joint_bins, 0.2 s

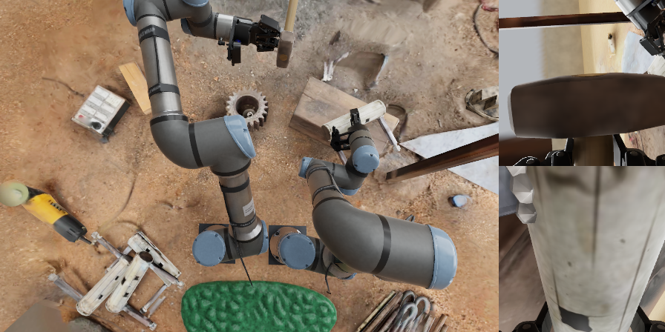R joints -102 -100 -138 17 87 241, 508 -405 188, 73 -20 -66, 68 34 65, 71. L joints -77 -130 -42 -179 22 265, 649 -93 469, -15 -99 -5, 6 5 -100, 37. Camera 98 3 1133, 21 2 -98, 2 -100 -1

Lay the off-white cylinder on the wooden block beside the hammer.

128 127 128 130 128 128 87 128 128 128 128 128 128 0
